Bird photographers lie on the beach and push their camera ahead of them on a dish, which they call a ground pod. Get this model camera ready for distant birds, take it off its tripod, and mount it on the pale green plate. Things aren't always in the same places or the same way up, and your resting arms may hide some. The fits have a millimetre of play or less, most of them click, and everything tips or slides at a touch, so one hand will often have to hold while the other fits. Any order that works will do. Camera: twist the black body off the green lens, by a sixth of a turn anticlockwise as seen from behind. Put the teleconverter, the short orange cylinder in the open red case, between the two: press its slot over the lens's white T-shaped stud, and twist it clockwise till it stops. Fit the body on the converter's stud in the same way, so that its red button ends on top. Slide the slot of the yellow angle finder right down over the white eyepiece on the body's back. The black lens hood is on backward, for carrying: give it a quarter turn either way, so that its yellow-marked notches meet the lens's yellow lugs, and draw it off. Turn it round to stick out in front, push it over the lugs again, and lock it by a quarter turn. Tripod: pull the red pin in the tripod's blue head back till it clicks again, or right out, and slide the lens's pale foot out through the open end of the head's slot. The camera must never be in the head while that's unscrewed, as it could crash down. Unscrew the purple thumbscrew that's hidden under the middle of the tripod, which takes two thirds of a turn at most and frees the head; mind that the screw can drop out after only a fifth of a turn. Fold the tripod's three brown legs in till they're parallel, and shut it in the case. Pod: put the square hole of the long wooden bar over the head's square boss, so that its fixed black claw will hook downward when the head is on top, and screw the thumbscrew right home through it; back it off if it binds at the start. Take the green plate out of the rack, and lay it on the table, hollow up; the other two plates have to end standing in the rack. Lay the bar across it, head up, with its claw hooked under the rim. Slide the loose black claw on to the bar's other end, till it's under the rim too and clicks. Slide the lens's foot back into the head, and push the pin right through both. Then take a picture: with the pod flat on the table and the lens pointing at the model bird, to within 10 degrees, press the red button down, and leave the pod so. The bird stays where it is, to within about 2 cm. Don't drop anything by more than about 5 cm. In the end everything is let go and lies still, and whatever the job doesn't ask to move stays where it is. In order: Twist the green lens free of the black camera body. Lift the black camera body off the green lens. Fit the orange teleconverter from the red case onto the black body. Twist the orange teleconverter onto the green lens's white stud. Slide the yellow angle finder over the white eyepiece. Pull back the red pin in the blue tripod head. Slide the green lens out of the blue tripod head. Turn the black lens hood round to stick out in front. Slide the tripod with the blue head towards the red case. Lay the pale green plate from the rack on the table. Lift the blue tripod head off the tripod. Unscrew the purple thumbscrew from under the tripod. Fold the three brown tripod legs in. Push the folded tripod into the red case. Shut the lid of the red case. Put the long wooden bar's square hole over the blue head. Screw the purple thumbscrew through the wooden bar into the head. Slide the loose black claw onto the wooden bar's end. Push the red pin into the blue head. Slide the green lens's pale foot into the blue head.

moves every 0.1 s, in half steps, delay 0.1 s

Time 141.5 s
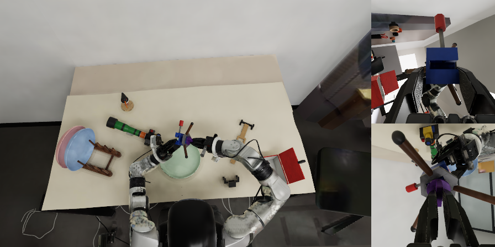C565 R507699327416543534458489410007e575683277 L496705330575447539451415480041e456722271

R513498495
R513496495
R507496493
R503498495
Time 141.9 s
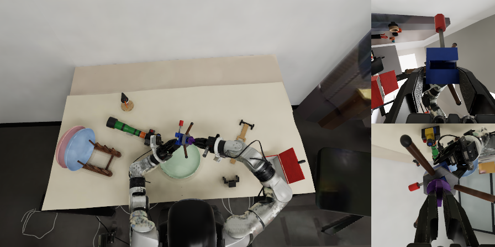C565 R509699326417544535457490410007e576682276 L495705330575447539450416480041e456722271

hold
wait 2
R513494492
R526488487
R544482480498502503494
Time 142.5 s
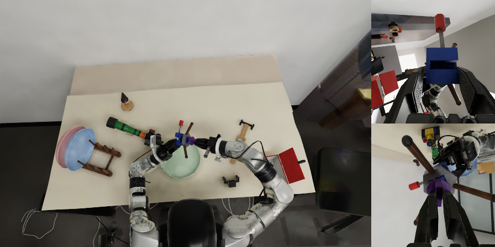C565 R512698326417544536456490411007e578682274 L495705330575447539450416480041e456722271

R551476473497502508494
R543490481488508531494
R528508488483512552494
R515518496477520570494
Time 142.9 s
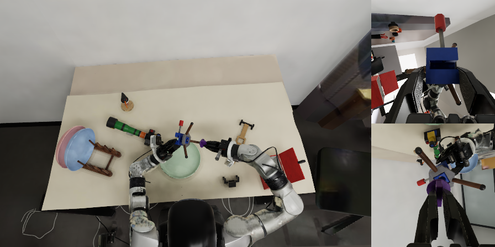C565 R520700322414536537454477415007e582682266 L495705330575447539450416480041e456722271

R513514502478526575494
R513510506473530576494
R517514510470534574494
R519516508464536568494
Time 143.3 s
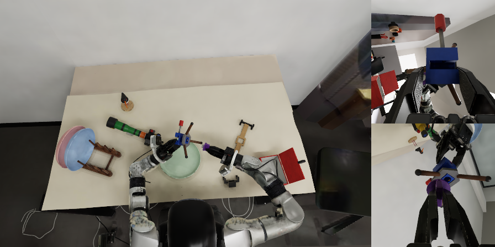C565 R523705322413506549457443430007e584689259 L495705330575447539450415480041e456722271

R519520508459538562494
R519522508455540556494
R517526507449540555494
R518530506443540553494
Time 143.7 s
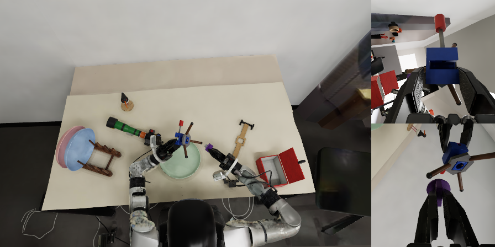C565 R526710323428494569468415459007e584696255 L495705330575447539450415480041e456722271

R518532503440538550494
R516534502436536548494
R514536500436532545494
R514538498433530543494
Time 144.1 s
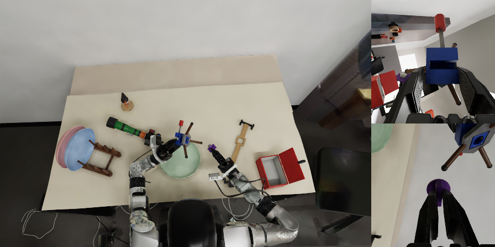C565 R530716325447504585489401497007e584701251 L495705330575447539450415480041e456722271

R512540496428528542494
R510544493427526541494
R509548491425524540494e488528499
R509552491425520540494e487528505
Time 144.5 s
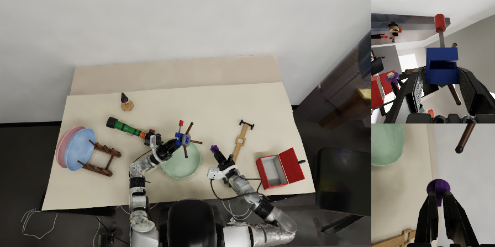C565 R534723325459529587515409538007e583704251 L495705330575447539450415480041e456722271

R509552491424518542494
R509556491423516539494
R510560490422514540494
R510564490423510539494
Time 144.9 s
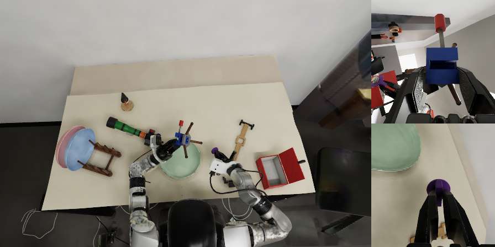C565 R536731325459554573540439568007e580707254 L495705330575447539450415480041e456722271

R511564488425510540494
R506558487433508536494
R505554486441506532494
R503558490450504526494
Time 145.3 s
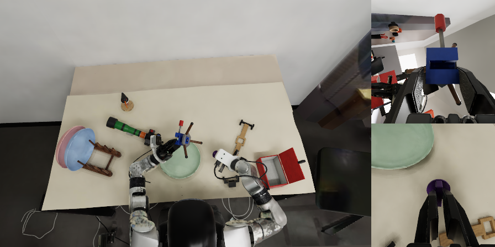C565 R538740325449569552554479581007e578709259 L495705330575447539450415480041e456722271

R501566488455504522494
R496554488474500513494
R495536489488498506494
R493520493
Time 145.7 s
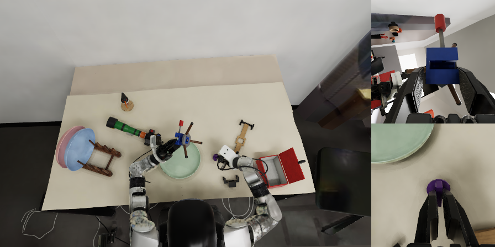C565 R539749324444573541558499581007e575711262 L495705330575447539450415480041e456722271

R493520493
R493516493
R493510493
R493506493
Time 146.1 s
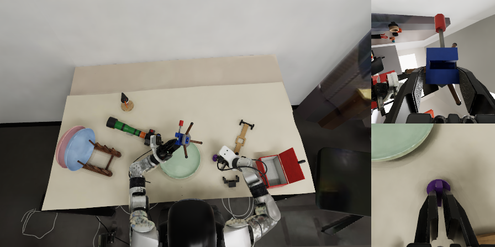C565 R539751324444572541558500581007e575711262 L495705330575447539450415480041e456722271

R495506494
R495506494
R493506493
R496506492
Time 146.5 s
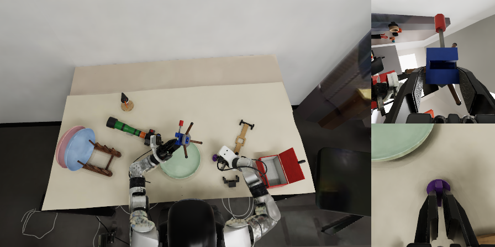C565 R539751324444572541558499582007e575711262 L495705330575447539450415480041e456722271

R496506492
R497504493
R499504494
R501504496
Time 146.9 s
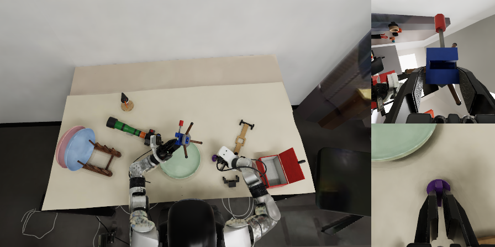C565 R538751324443572540557499582007e575711262 L495705330575447539450415480041e456722271

R502504497
R501504498
R501504498
R501504498
R501504498
R501504498
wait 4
R501502498498500499524
R501504498498500499524
R499498502500500500517
R498484513506500502500
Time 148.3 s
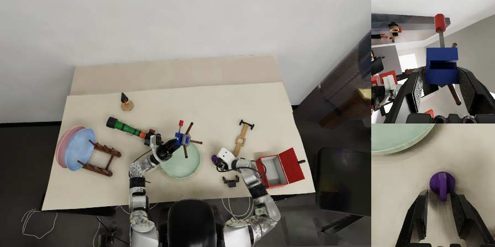C565 R538754322444574537557503582029e575712262 L495705330575447539450415480041e456722271

R498484513506500502500
R499488509
R499492504
R513476492506498499500
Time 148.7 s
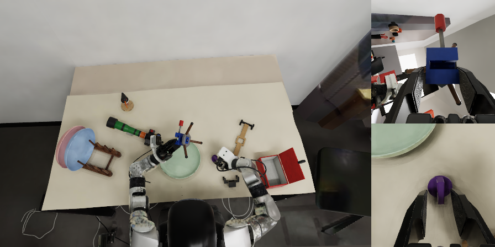C565 R538752323443573538557501582029e576711261 L495705330575447539450415480041e456722271

R526456481507494497500
R512444479521482495522
R494442484532470493522
R476442488547458489513
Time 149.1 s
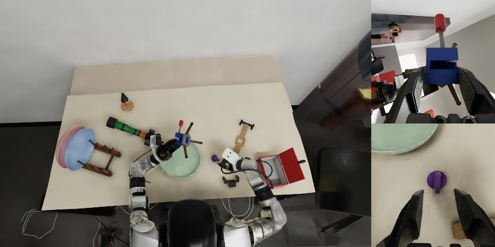C565 R541744320442571541550491586050e579708258 L495705330575447539450415480041e456722271

R475440494556452483500
R469440492560450481500
R469440492560450481500
R471438489560450481500
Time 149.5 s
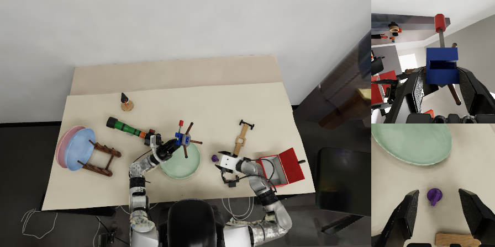C565 R536734319436562545522458588052e581705255 L495705330575447539450415480041e456722271

R473438490560450481500
R472442488558450480500
R472444488558450480500
R474444491558450480500
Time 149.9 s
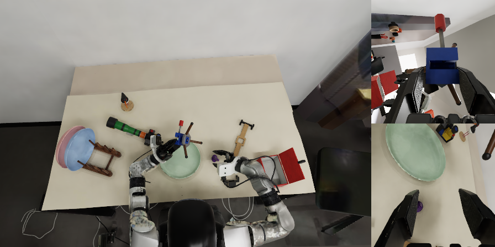C565 R530723318428553545491428569052e582703256 L495705330575447539450415480041e456722271

R476446493558452480500
R478454504557452482500
R477460511557452482500
R475474529554452482500
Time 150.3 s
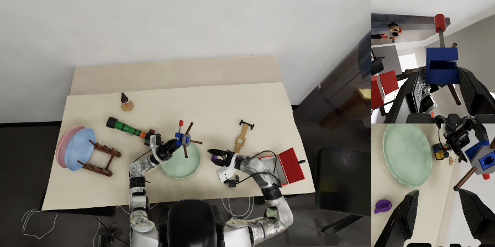C565 R525712319420545540466411531052e579702263 L495705330575447539450415480041e456722271

R477488540551452480500
R477498553551452480500
R481508558551454477500
R495518535529472484500
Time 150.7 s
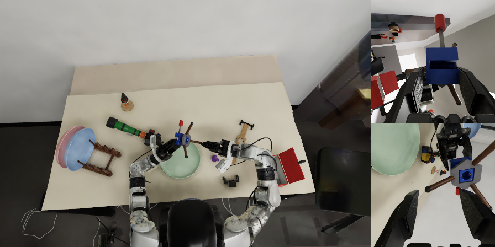C565 R519707328414540531454413484052e572700276 L495705330575447539450415480041e456722271

R507530510504488488500
R511516498
hold
R497496500
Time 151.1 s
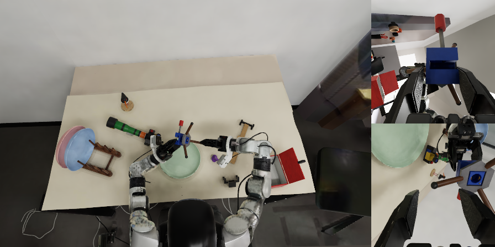C565 R520710330414544528450416480052e566698282 L495705330575447539450415480041e456722271

R497496500
hold
hold
hold
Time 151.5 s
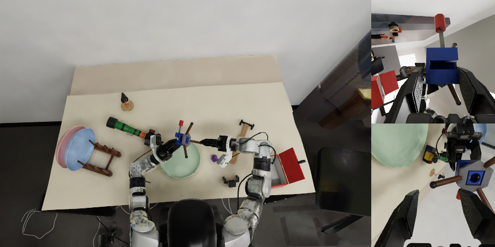C565 R520710330414544527451415480052e566698282 L495705330575447539450415480041e456722271

hold
hold
R487500498504508505500
R477500498507514507500
R466498503509512509500
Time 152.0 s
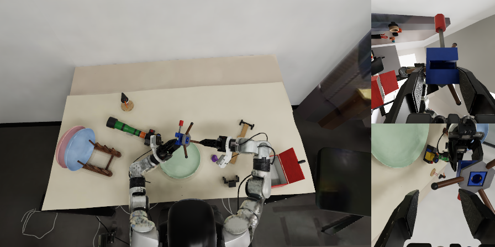C565 R519712329415543530450415481052e566700282 L495705330575447539450415480041e456722271

R462494512508508506500
R479500512503504502500
R496508509
R504488498
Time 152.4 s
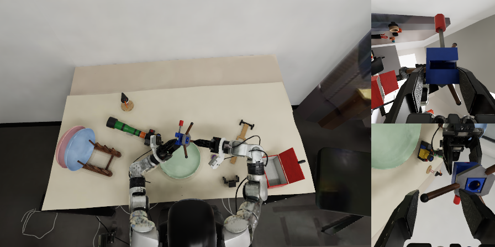C565 R514711330415539534452414479052e566704280 L495705330575447539450415480041e456722271

R504466488
R502450480
R502446477 Le512504501
R493446478 Le513504502
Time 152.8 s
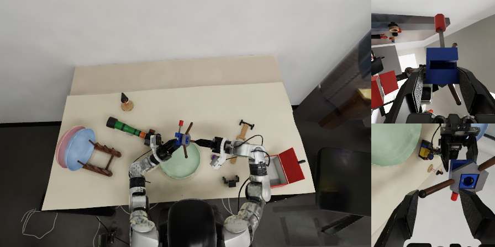C565 R515705328416541535450416480052e568702279 L495704330574446539449416480041e457723271

R489446480 L502504501
R486454485
R488462489
R490476493
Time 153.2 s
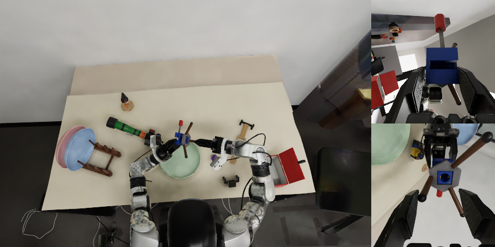C565 R513697326415540534452415479052e570699279 L495704330575447539451415480041e458723272

R497488498
R518492496
R537490489
R541484490493504507500
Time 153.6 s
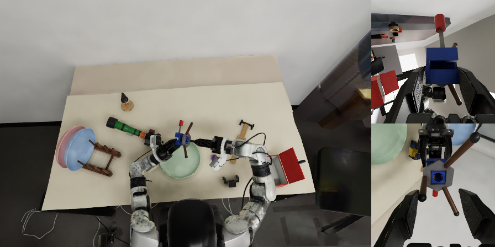C565 R515696325415541535451415479052e571698279 L496705330575447539451415480041e458723272

R533480494483508510500
R514478505472512515500
R502484514464518516500
R494484518460518518500
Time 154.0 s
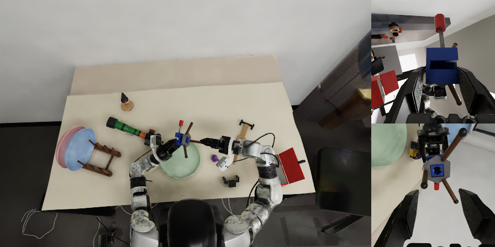C565 R518693325415539534456410493052e573695277 L495705330575447539451415480041e458723272

R496486519458520517500
R496484519458520517500
R496486519458520517500
R496484519458518517500
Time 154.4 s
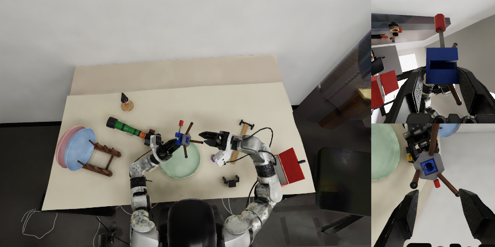C565 R517690328415539535466408519052e573694278 L495705330575447539451415480041e458723272

R494486518458518517500
R494486518458518517500
R494488518460520515500
R489488519460518515500
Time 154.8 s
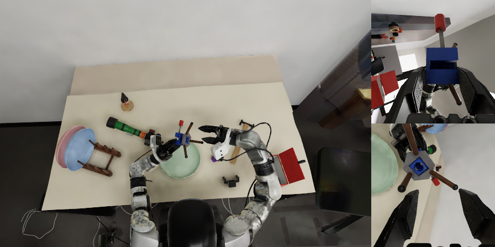C565 R516688331415539535478413544052e571692280 L495705330575447539451415480041e458723272

R485490521458518517500
R477496525460518518500
R475500529461518517500
R468508528473514510500
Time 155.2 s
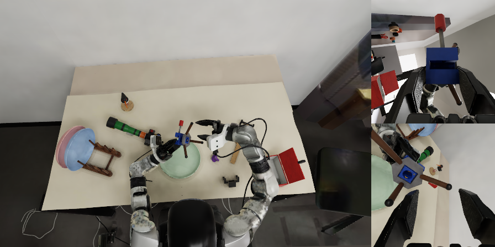C565 R511687335415539534490424564052e568691283 L495705330575447539451415480041e458723272

R463512528484510506500
R477512518493506503500
R494506513
R515508493
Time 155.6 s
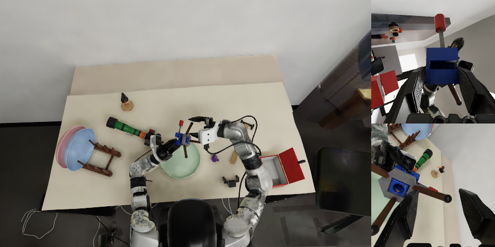C565 R506688337414539534495428570052e566692285 L495705330575447539451415480041e458723272

R523516477
R528516464
R525508461
R515506469
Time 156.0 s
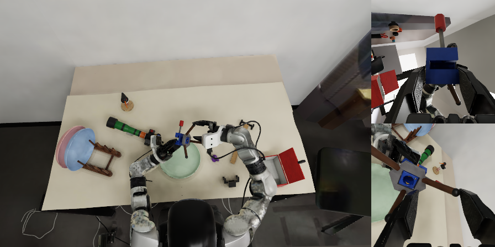C565 R511692333416540536495428570052e570694281 L496705330575447539451415480041e458723272

R509506474
R508504481
R510508483
R509506487
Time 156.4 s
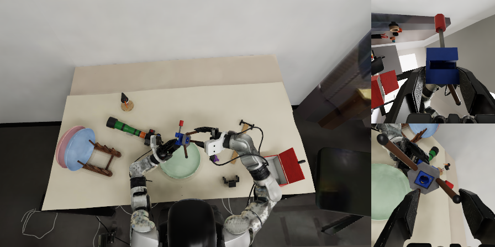C565 R511694329415540534494429570052e573695277 L496705330575447539451415480041e458723272

R508504489
R507504490
R505506489
R505506489
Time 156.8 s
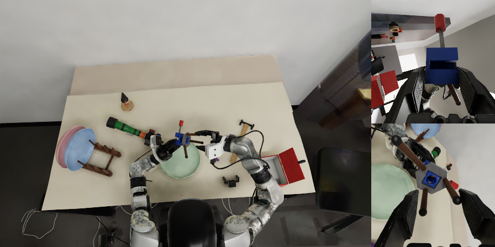C565 R512696326415540534495429570052e574696275 L496705330575447539451415480041e458723272

R506502495
R506498499
R506496502
R506496502
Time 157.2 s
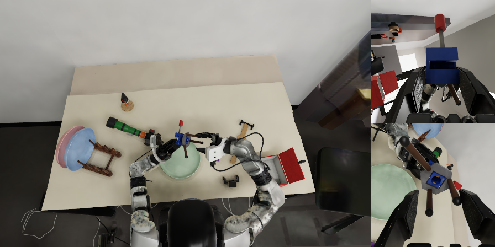C565 R512697325415540534494428570052e575697274 L496705330575447539450415480041e458723272

R506498502
R506498502
R505498503
R503498502
hold
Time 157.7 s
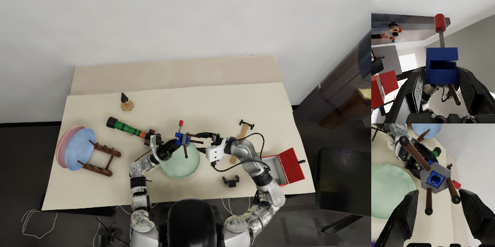C565 R512696325415539535495428569052e575697274 L496705330575447539450415480041e458723272

hold
R517490497
R531480495
R532478486490502503500
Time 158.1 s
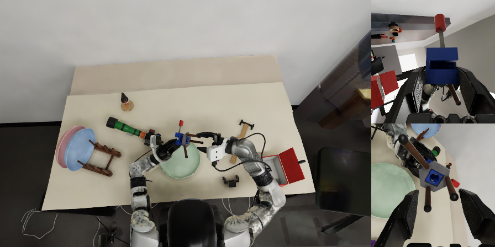C565 R515695325415540536496428569052e576696273 L496705330575447539450415480041e458723272

R524480480483506507500
R506492477471510514500
R490496476464512516500
R482500480460516518500
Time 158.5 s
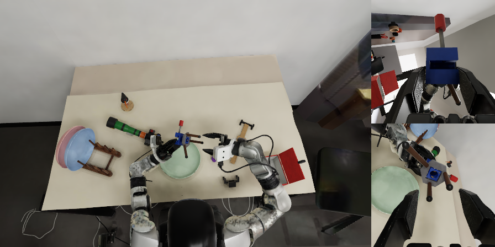C565 R517692322415539535504437578052e579694270 L496705330575447539450415480041e458723272

R482502480460518515500
R482504480460518515500
R483504478458516514500
R484502481458516517500
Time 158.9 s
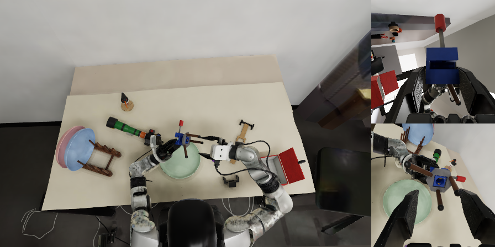C565 R515693319415539535518458589052e579693270 L496705330575447539450415480041e458723272

R484504481458516517500
R482506480460516515500
R481504479460516515500
R477506481458516514500
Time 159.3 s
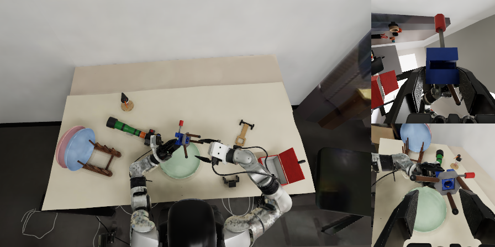C565 R512693316415538536531481593052e578694271 L496705330575447539450415480041e458723272

R474510481457516516500
R467516484458514514500
R462518488461514514500
R457520499471510509500
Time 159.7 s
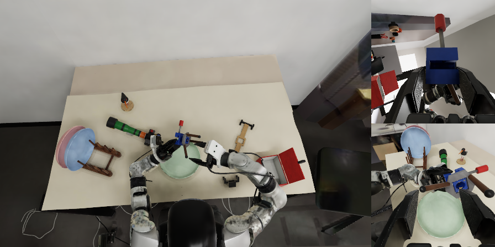C565 R506693314415538536541505591052e575696275 L495705330575447539450415480041e458723272

R455526505480504503500
R471520506490502500500
R486514502
R510506510
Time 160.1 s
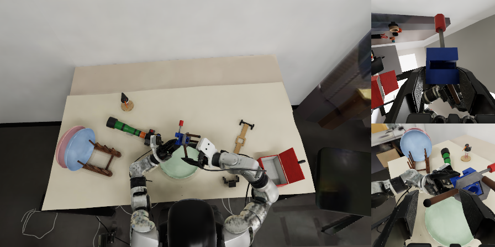C565 R501696315415539536543513589052e572697278 L495705330575447539450415480041e458723272

R525502520
R541498529
R547496534
R544500538
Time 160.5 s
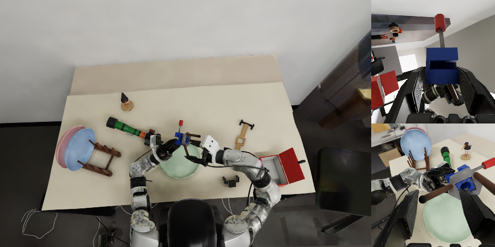C565 R506696318414539533541514590052e573696277 L495705330575447540451415480041e458723272

R538502544
R527506538
R522508538
R513506524
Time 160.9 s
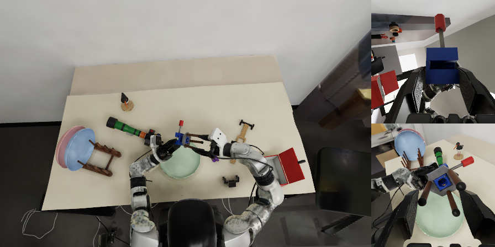C565 R512696324414538534543515589052e574695276 L496705330575447539451415480041e458723272

R508504513
R500502500
R496500495
R520490485
